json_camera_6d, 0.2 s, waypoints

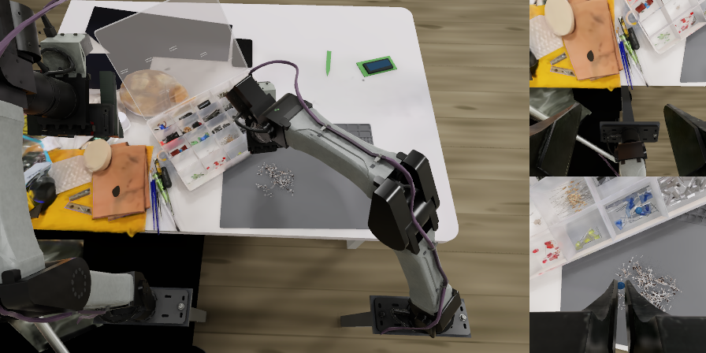R -13 -74 820, -15 -7 99, 98 -12 14, 7. L -304 -82 588, 3 -5 100, 100 2 -2, 87. Camera 814, 0 -42 -91
{"right": {"position": [-0.013, -0.074, 0.820], "rotation": [-0.109, -0.990, -0.086, 0.983, -0.120, 0.141], "gripper": 0.007}, "left": {"position": [-0.304, -0.082, 0.588], "rotation": [0.015, -0.999, -0.052, 1.000, 0.017, -0.025], "gripper": 0.087}}

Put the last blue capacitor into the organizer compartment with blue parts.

{"right": {"position": [-0.030, -0.113, 0.809], "rotation": [-0.261, -0.933, -0.246, 0.908, -0.324, 0.267], "gripper": 0.002}, "left": {"position": [-0.304, -0.082, 0.588], "rotation": [0.015, -0.999, -0.052, 1.000, 0.017, -0.025], "gripper": 0.087}}
